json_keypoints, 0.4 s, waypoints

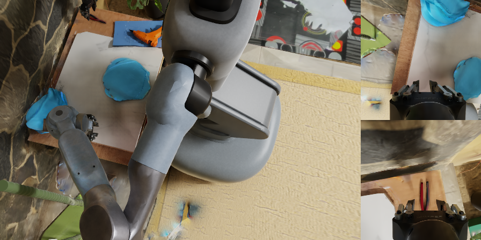R 579 -236 366, 15 -2 -99, -12 -99 0, 51. L 301 283 515, 0 -20 -98, 27 -94 19, 25. Camera -81 477 1690, 9 -26 -96, -95 -31 0
{"right": {"points": [560.5, -233.8, 484.4, 583.0, -200.9, 365.8, 574.7, -271.7, 366.0]}, "left": {"points": [300.7, 307.0, 632.5, 306.9, 262.2, 519.1, 294.8, 304.5, 510.6]}}

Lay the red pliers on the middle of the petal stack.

{"right": {"points": [559.1, -232.8, 475.7, 580.5, -200.6, 356.8, 572.9, -270.3, 357.2]}, "left": {"points": [300.7, 306.7, 632.5, 307.0, 261.5, 519.2, 294.7, 304.7, 510.5]}}
